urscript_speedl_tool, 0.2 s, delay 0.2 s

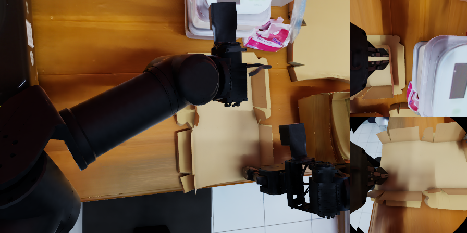R 359 671 -130, -24 97 -1, 97 24 7, 0. L 244 638 114, 19 97 17, 98 -20 4, 12. Camera 700, 24 97 2, 97 -24 0

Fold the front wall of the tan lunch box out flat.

speedl(in_tool([0.000, 0.000, 0.000, 0.00, 0.00, 0.00]), a=5) # right
rq_move(255) # right
speedl(in_tool([0.056, -0.022, 0.090, 0.03, 0.07, 0.01]), a=5) # left
rq_move(227) # left
